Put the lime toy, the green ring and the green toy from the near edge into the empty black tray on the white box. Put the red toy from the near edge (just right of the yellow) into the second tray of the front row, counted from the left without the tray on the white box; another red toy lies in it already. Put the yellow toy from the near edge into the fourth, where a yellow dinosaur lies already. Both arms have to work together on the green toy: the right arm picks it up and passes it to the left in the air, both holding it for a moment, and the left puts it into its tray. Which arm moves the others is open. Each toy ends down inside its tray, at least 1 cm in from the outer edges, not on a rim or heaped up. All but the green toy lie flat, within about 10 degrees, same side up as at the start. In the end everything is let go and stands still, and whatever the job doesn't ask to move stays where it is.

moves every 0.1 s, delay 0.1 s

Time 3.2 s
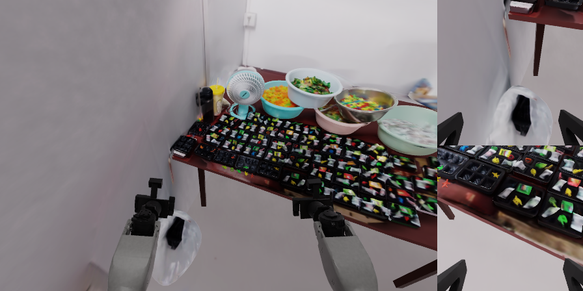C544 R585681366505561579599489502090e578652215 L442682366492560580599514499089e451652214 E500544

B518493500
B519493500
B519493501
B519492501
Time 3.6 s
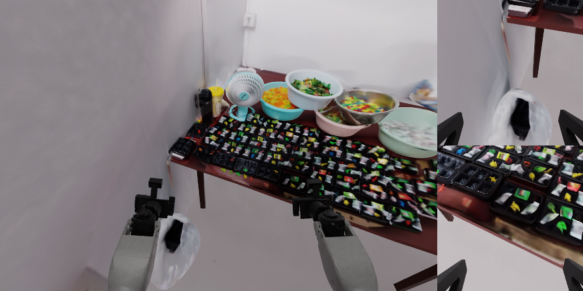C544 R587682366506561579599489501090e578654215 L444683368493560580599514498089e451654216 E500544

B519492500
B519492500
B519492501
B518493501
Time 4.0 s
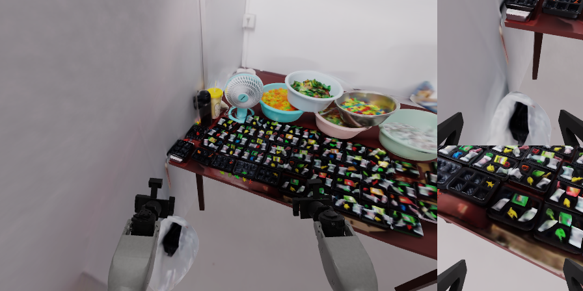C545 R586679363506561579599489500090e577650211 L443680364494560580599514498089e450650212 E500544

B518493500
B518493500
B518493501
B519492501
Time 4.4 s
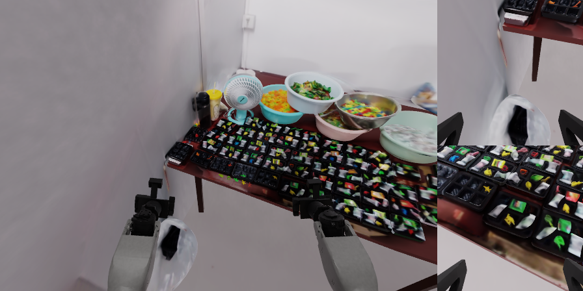C544 R590682363506561579599489501090e581653212 L447683365493560580599514498089e454653213 E500544

B519492501
B519492501
B519492500
B519493500
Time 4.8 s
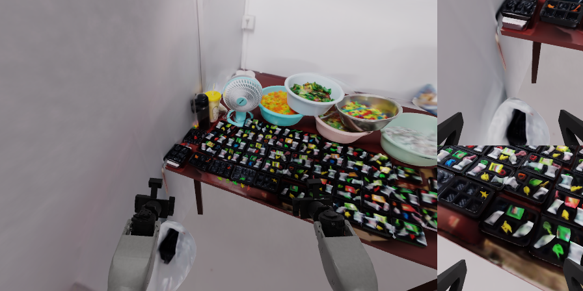C545 R589686363507561579599489500090e579658211 L446687365494560580599514498089e452658213 E500544

B518493501
B518493501
B518493500
B518492500
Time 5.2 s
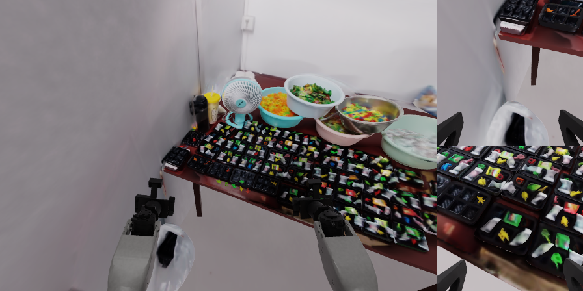C544 R585688366506561579599489501090e576659214 L442689367493560580599514498089e449659215 E500544

B519492501
B519492501
B519493501
B519493500
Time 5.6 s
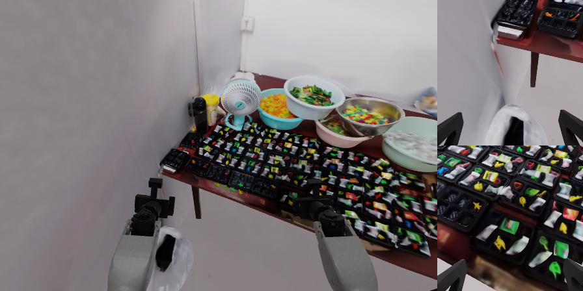C544 R587682366506561579599489501090e579653215 L445683368493560580599514498089e452653216 E500544

B518493500
B518493500
B518492501
B519492501
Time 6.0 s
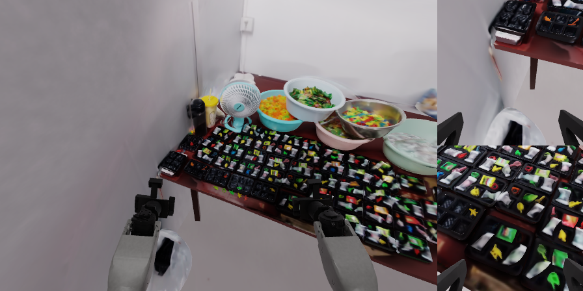C545 R585685360508561579599489499090e573656208 L442685364495560580599514496089e446656212 E500544

B519492501
B519492500
B519493500
B518493501
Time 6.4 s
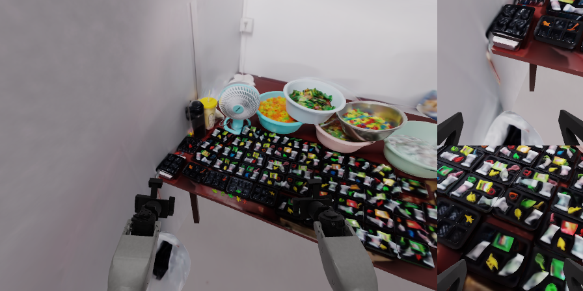C544 R586683366506561579599489501090e578654214 L443684367493560580599514498089e451654215 E500544

B518493501
B518493500
B518492500
B519492501
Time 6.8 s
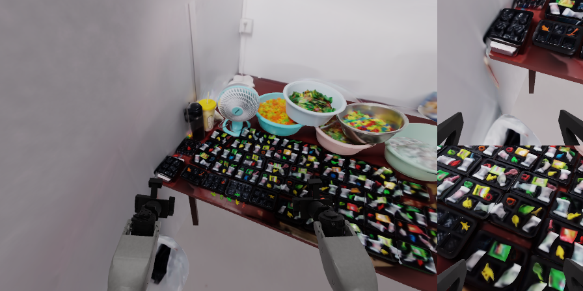C544 R585682366506561579599489502090e577654215 L442683366493560580599514499089e450654214 E500544

B519492501
B519492501
B519493500
B518493500
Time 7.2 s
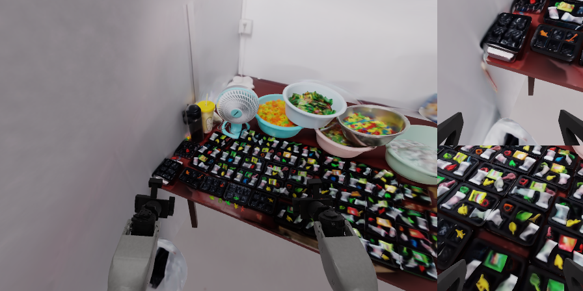C543 R588682364505561579599489502090e582653212 L446683363492560580599514500089e455653211 E500544

B518493500
B518493501
B519492501
B519492501
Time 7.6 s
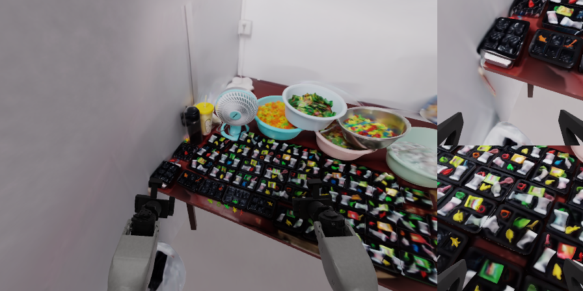C544 R584681368506561579599489501090e575653216 L441682369493560580599514498089e448653217 E500544

B519492501
B519492500
B518493500
B518493501
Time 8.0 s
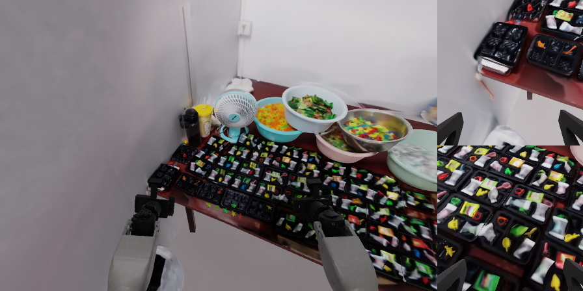C544 R588681366506561579599489501090e580652214 L445682367493560580599514498089e453652215 E500544

B518493501
B519493501
B519492500
B519492500
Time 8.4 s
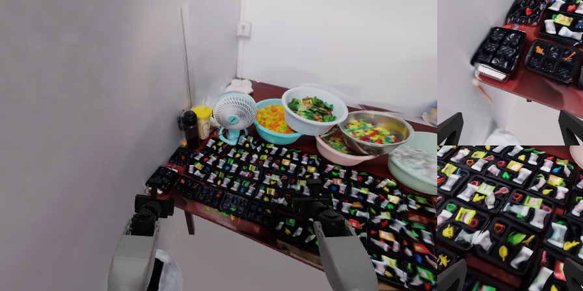C545 R587682362505561579599489502090e580654211 L444683362492560580599514499089e453654210 E500544

B519492500
B518492501
B518493501
B518493501
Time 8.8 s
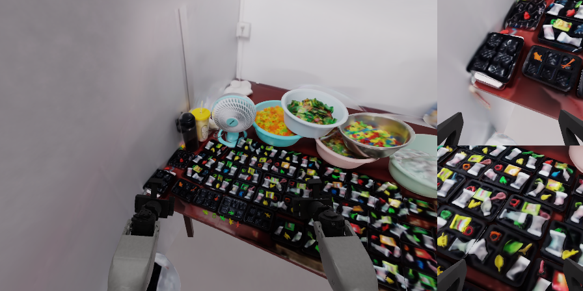C544 R586682366506561579599489501090e578654214 L443683367493560580599514498089e451654215 E500544

B519493500
B519493500
B519492501
B519492501
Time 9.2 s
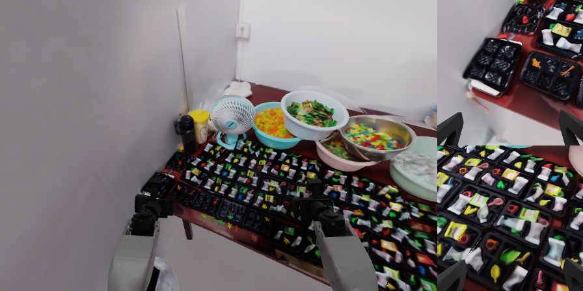C544 R586685367506561579599489501090e578657216 L443686369493560580599514498089e451657216 E500544

B518492501
B518492501
B518493500
B519493500
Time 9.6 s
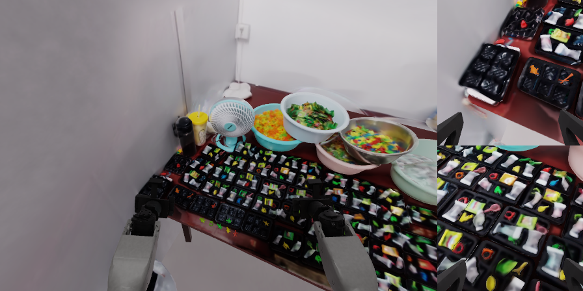C545 R588685363507561579599489500090e578656211 L446685365494560580599514497089e452656213 E500544

B519493500
B519493501
B519492501
B518492500
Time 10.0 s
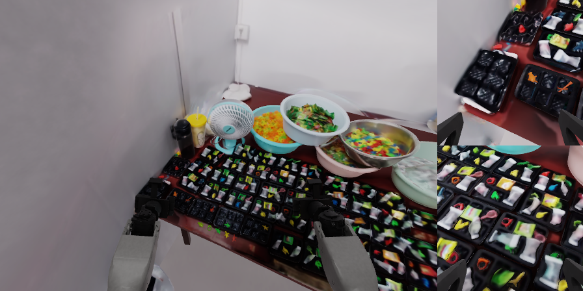C544 R587683366506561579599489501090e579655214 L444684366493560580599514499089e452655214 E500544

B518492500
B518492501
B518493501
B519493500
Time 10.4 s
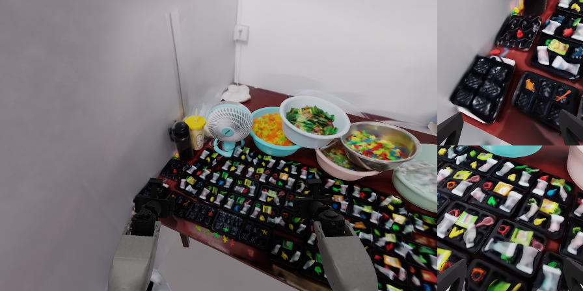C544 R583687366506561579599489501090e574658214 L440687367493560580599514498089e447658215 E500544

B519493500
B519493501
B519492501
B519492501
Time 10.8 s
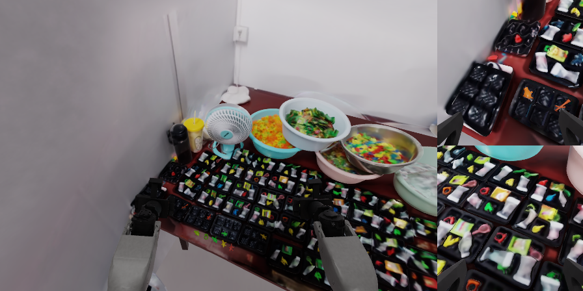C543 R582677370506561579599489501090e574648218 L440677371493560580599514498089e447648219 E500544

B514494500
B509496500
B505498500
hold
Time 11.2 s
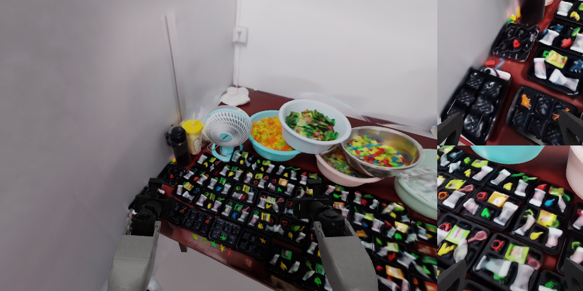C544 R586682367506561579599489501090e579653216 L443682368493560580599514499089e452653216 E500544

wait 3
R497499501e500500501
R489497505501497500500e501500503
R478494510502493500500e501500507
R466489516503489499500e502499512
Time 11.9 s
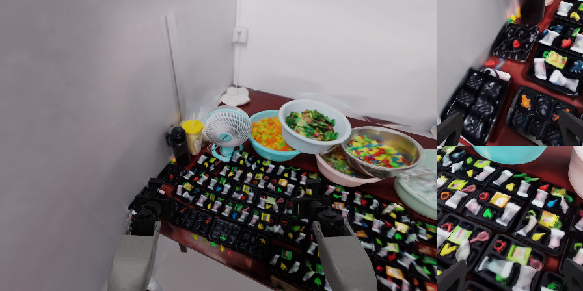C544 R583681368504560580599489504090e579653216 L443682368493560580599514499089e452653216 E500544

R456484520504486499500e503499517
R447481521505484499500e504498520
R440479521505482498500e504498522
R433479518505479496500e504497525
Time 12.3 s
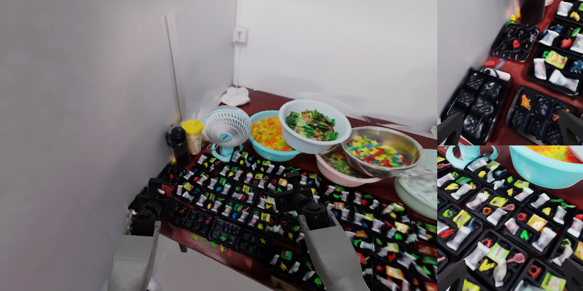C544 R563676374487556582596487524090e580652222 L443682368493560580599514499089e452653216 E500544

R429478515506476495500e505496527
R426480510506474495500e506495529
R426483503505473494500e507494530
R426487496504472492500e508492532
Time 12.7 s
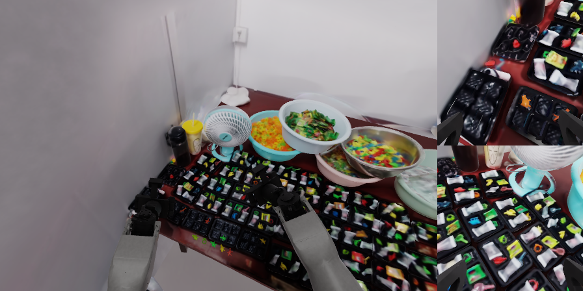C544 R531669377461552576580479556090e581651232 L443682368493560580599514499089e452653216 E500544

R429491490504472490500e508491532
R435496484503471488500e509490533
R443503479502471486500e509489533
R453509475502471485500e510488532
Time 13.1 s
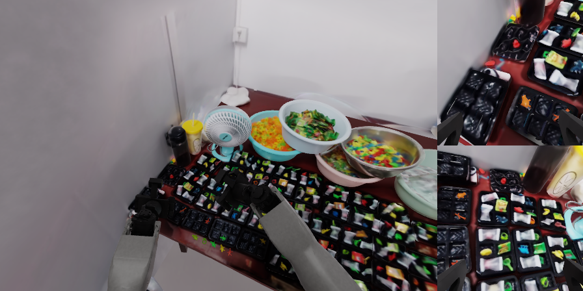C544 R500668369440558556546467583090e584648244 L443682368493560580599514499089e452653216 E500544

R463514472502472483500e511487531
R475520470501473481500e511486530
R486524471500474480500e511485530
R498526474499476479500e511484529
